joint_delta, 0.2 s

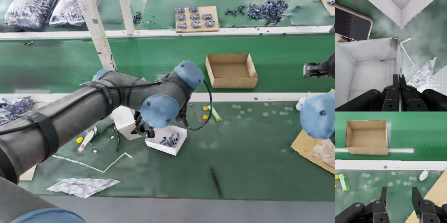R joints -81 -68 -122 -46 87 7, 477 -380 329, 55 3 -83, 2 -100 -2, 36. L joints -112 -97 -111 -80 121 40, 388 152 156, -7 58 -81, -94 -32 -15, 3. Camera -9 -6 851, 56 6 -83, 3 -100 -5

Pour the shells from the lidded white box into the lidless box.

R500500500500500500501 L623627392644388616497
